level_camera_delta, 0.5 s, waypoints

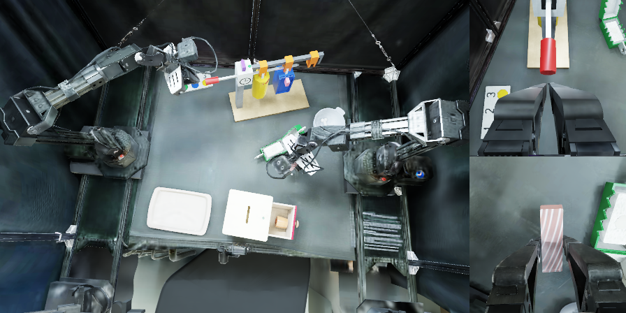R 216 983 247, -9 99 -14, -56 6 82, 24. L -121 796 481, 63 76 14, 21 0 -98, 0. Camera 1054, 0 96 27, 100 0 0

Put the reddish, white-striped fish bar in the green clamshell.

R452480551500511510476 L500500500500500500500
